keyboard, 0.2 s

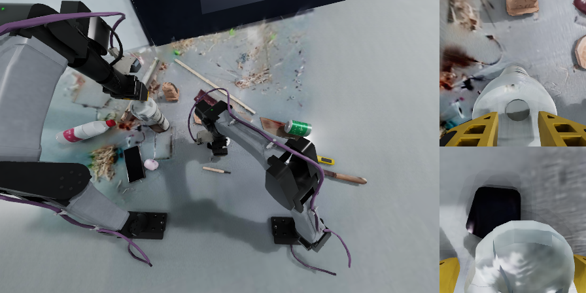R -12 558 185, 1 100 -2, -7 2 100, 91. L -298 366 294, 1 97 22, 100 1 -8, 30. Camera 571, -2 96 28, 100 2 0

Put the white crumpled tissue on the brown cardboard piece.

R> x8 L> a1 f1 s1 k1 x1
